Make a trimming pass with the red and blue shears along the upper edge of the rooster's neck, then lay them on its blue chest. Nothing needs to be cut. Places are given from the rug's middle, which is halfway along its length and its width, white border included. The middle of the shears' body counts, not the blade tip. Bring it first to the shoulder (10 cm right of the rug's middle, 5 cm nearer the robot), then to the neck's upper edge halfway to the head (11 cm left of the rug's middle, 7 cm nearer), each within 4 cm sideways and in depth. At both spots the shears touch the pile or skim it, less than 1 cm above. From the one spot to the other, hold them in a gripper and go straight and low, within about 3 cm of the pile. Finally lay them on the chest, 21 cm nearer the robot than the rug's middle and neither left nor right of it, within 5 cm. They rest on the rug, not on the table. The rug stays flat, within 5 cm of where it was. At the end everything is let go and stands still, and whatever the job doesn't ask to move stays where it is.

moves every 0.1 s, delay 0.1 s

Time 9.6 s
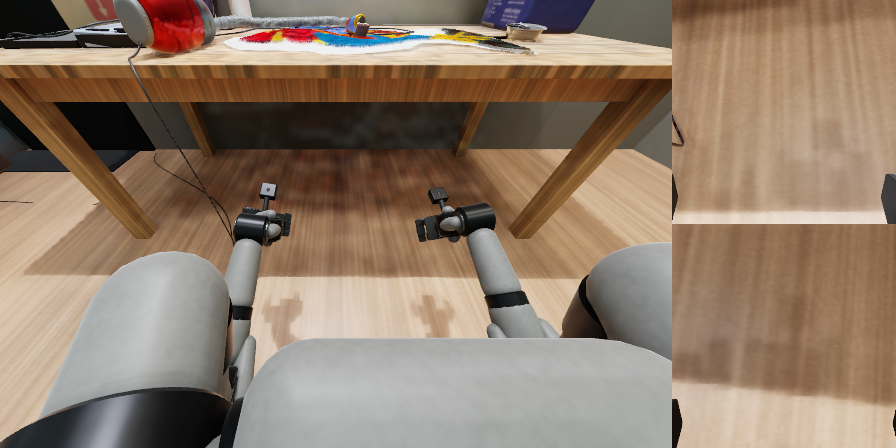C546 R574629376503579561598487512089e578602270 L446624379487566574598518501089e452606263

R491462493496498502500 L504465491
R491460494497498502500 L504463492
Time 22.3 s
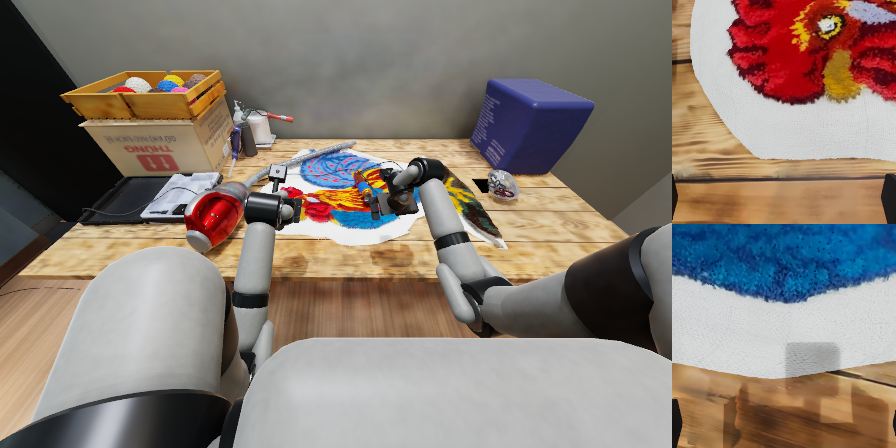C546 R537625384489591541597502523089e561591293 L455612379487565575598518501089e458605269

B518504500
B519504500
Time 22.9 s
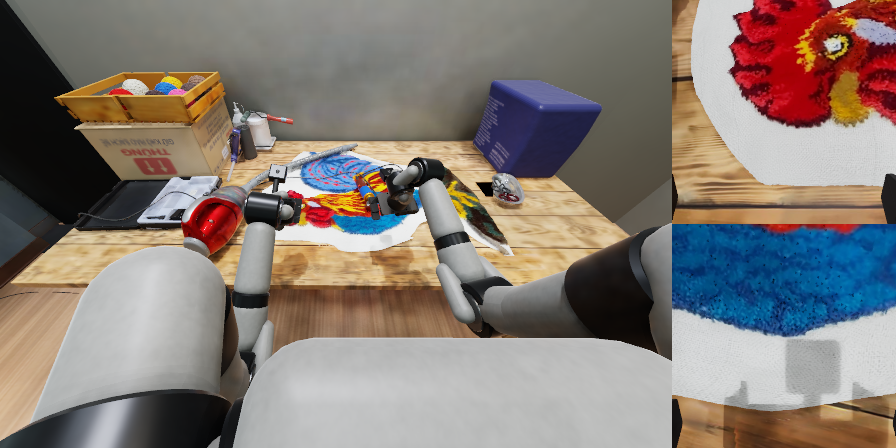C546 R537625384489591541597502523089e561591293 L455612379487565575598518501089e458605269

B518504500
B518504500
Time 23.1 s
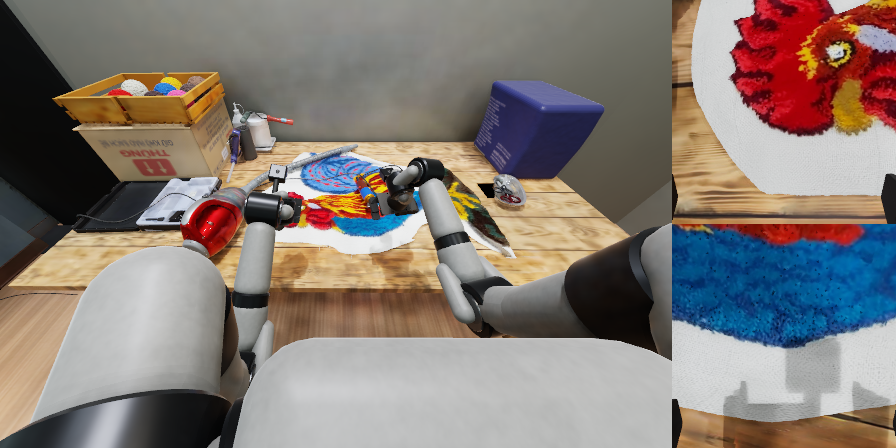C546 R537625384489591541597502523089e561591293 L455612379487565575598518501089e458605269

B519504500
B519504500
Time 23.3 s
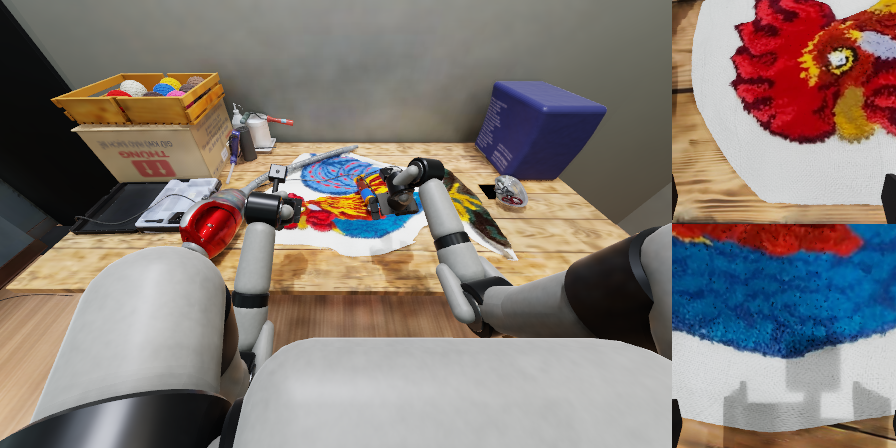C546 R537625384489591541597502523089e561591293 L455612379487565575598518501089e458605269

B519504500
B519504500
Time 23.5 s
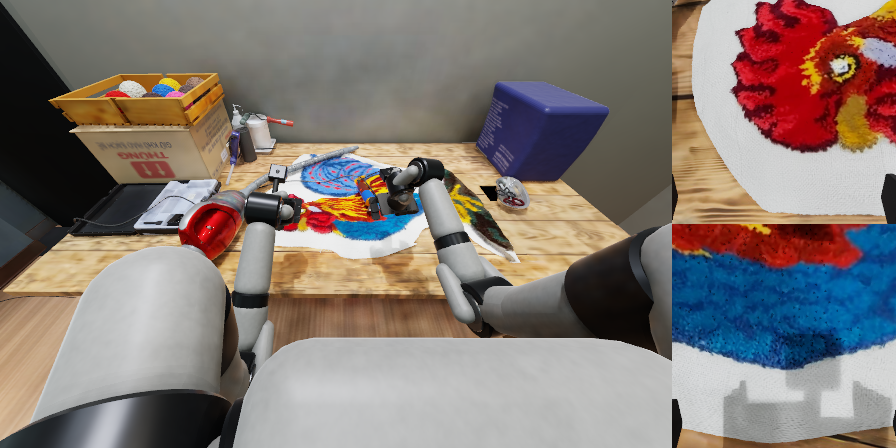C546 R537625384489591541597502523089e561591293 L455612379487565575598518501089e458605269

B518504500
B518504500
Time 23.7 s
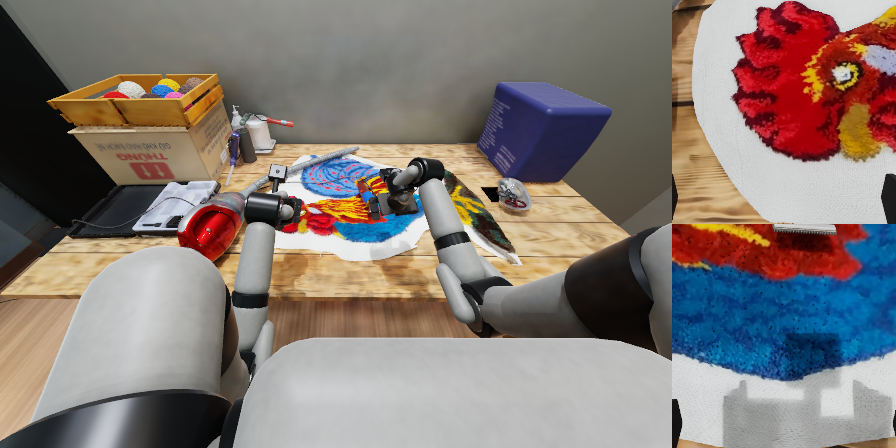C546 R537625384489591541597502523089e561591293 L455612379487565575598518501089e458605269

B518504500
B519504500
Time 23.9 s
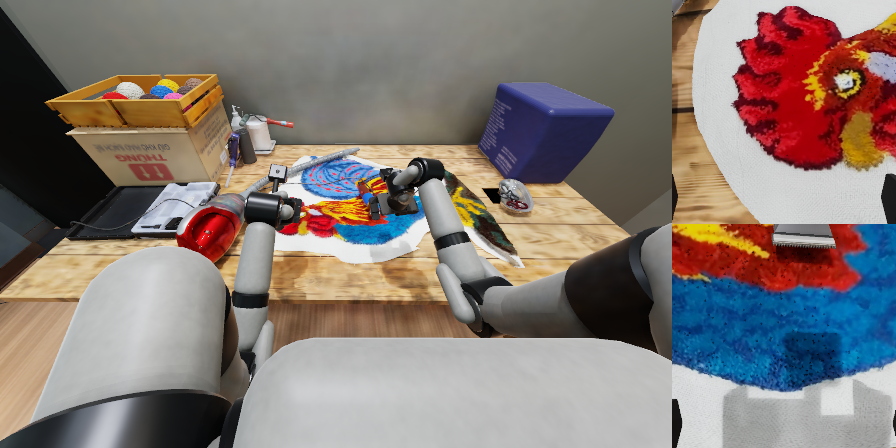C546 R537625384489591541597502523089e561591293 L455612379487565575598518501089e458605269

B519504500
B519505500
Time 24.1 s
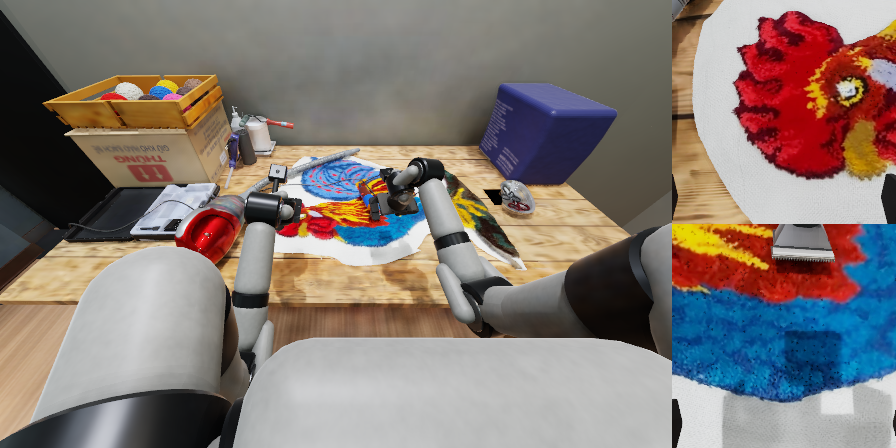C546 R537625384489591541597502523089e561591293 L455612379487565575598518501089e458605269

B519505500
B518505500
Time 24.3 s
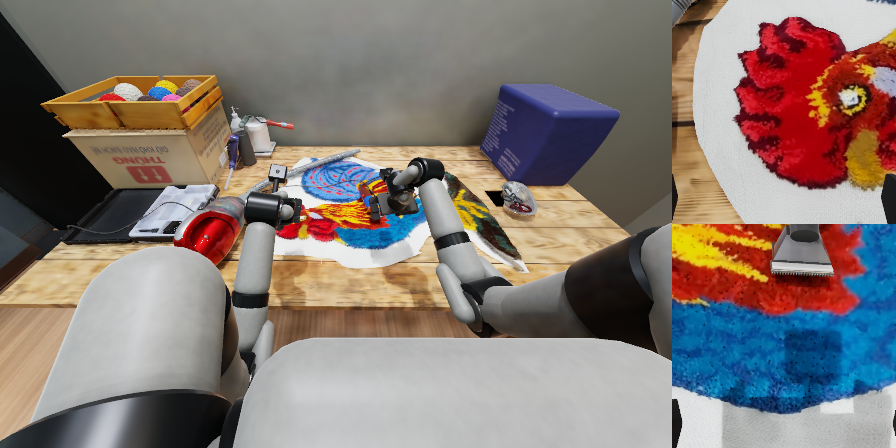C546 R537625384489591541597502523089e561591293 L455612379487565575598518501089e458605269

B518504500
B518504500
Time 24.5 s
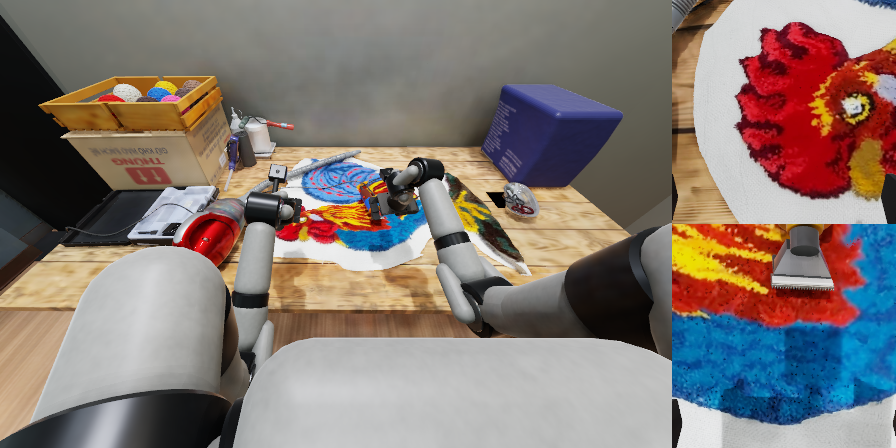C546 R537625384489591541597502523089e561591293 L455612379487565575598518501089e458605269

B519504500
B519504500
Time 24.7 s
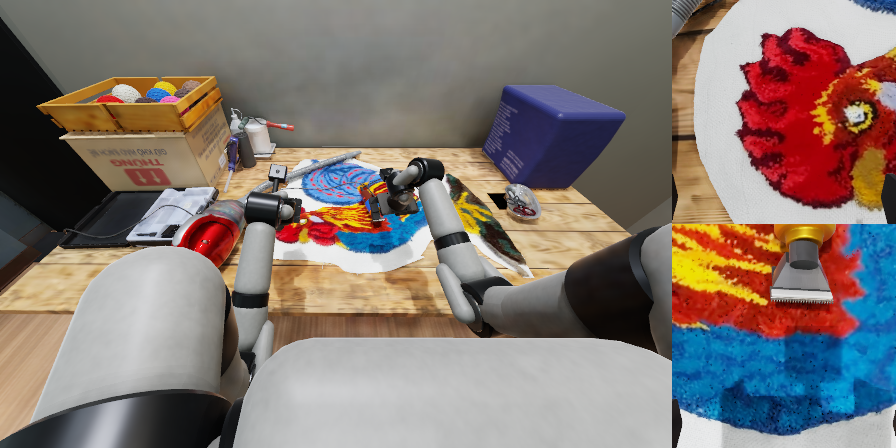C546 R537625384489591541597502523089e561591293 L455612379487565575598518501089e458605269

B519504500
B519504500
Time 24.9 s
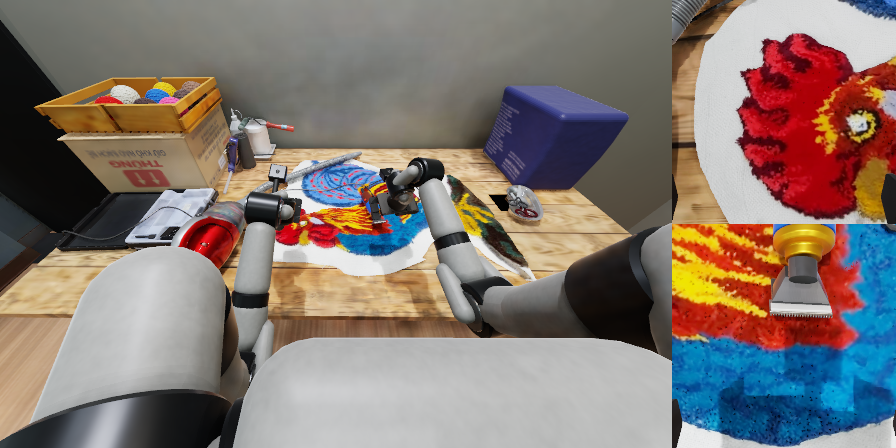C546 R537625384489591541597502523089e561591293 L455612379487565575598518501089e458605269

B518504500
B518504500
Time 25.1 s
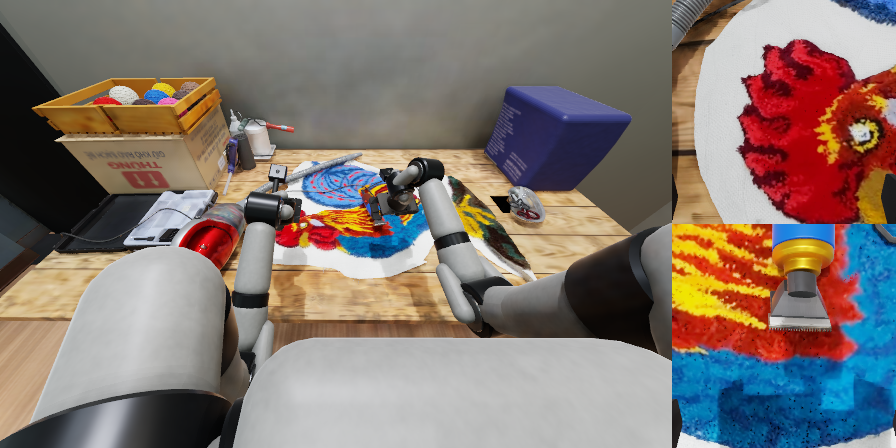C546 R537625384489591541597502523089e561591293 L455612379487565575598518501089e458605269

B518504500
B518504500
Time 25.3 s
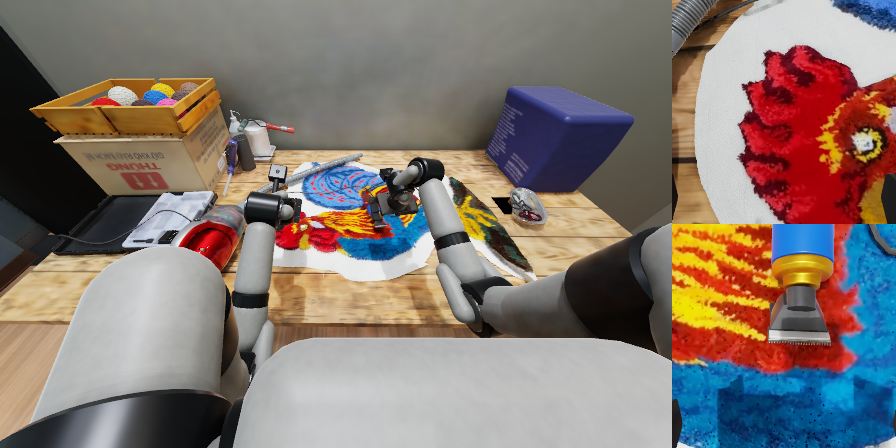C546 R537625384489591541597502523089e561591293 L455612379487565575598518501089e458605269

B519504500
B519504500
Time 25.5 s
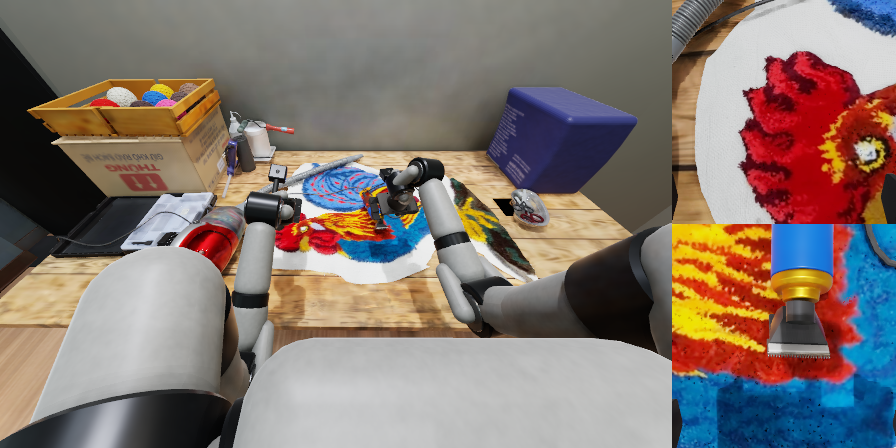C546 R537625384489591541597502523089e561591293 L455612379487565575598518501089e458605269

B519504500
B519504500
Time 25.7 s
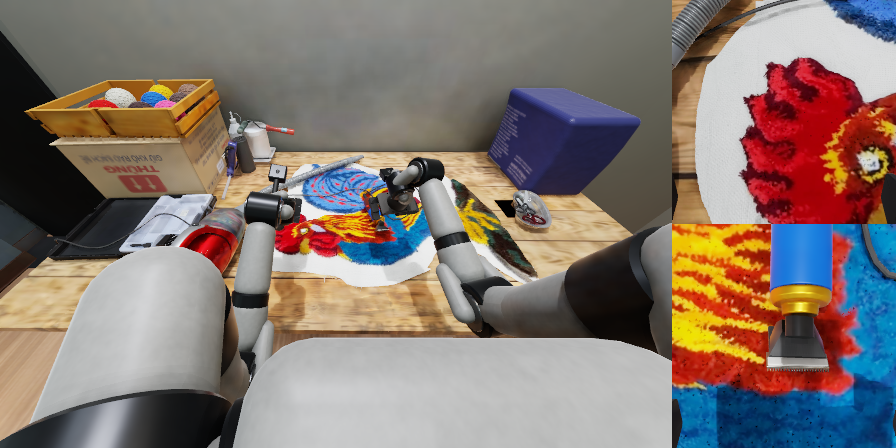C546 R537625384489591541597502523089e561591293 L455612379487565575598518501089e458605269

B518505500
B518505500
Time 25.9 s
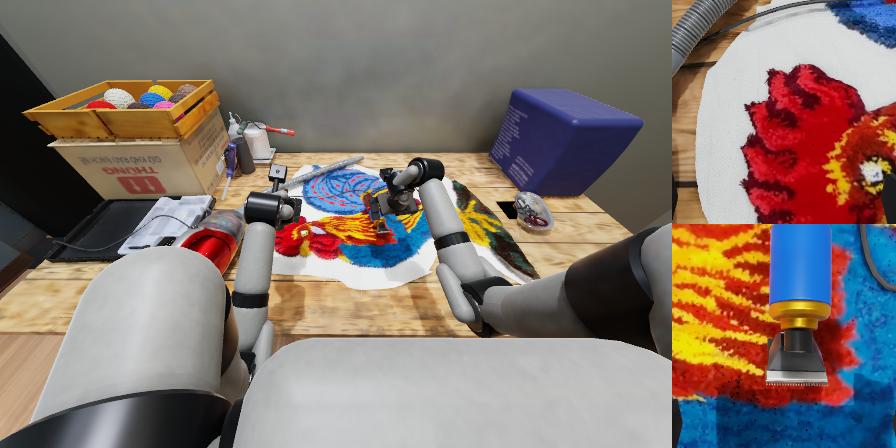C546 R537625384489591541597502523089e561591293 L455612379487565575598518501089e458605269

B518505500
B518504500
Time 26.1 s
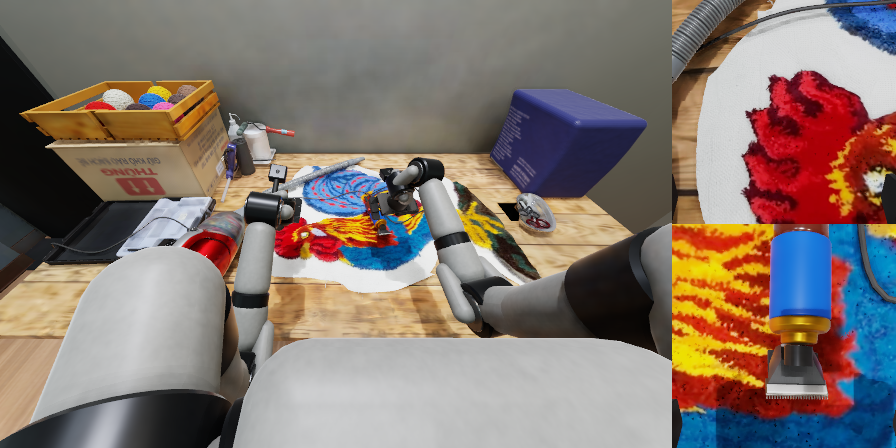C546 R537625384489591541597502523089e561591293 L455612379487565575598518501089e458605269

B519504500
B519504500
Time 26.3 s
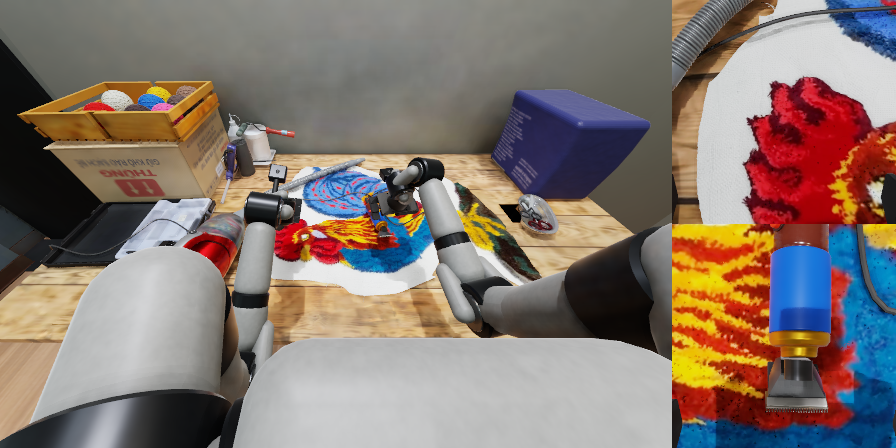C546 R537625384489591541597502523089e561591293 L455612379487565575598518501089e458605269

B519504500
B514503500
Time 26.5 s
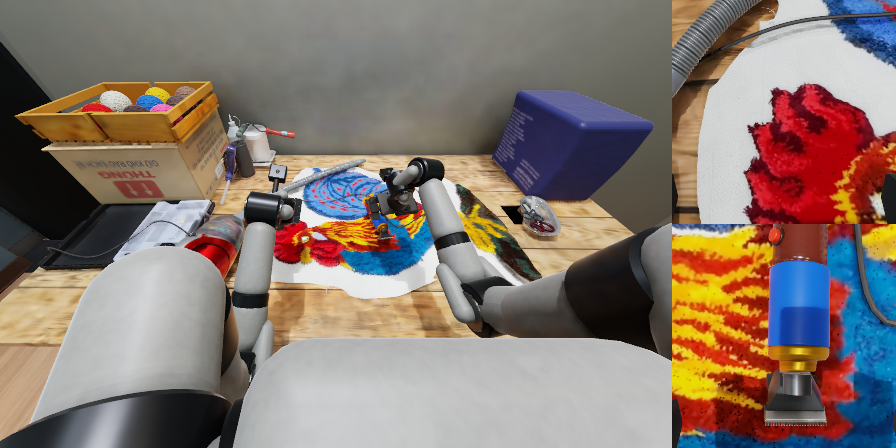C546 R537625384489591541597502523089e561591293 L455612379487565575598518501089e458605269

B509502500
hold
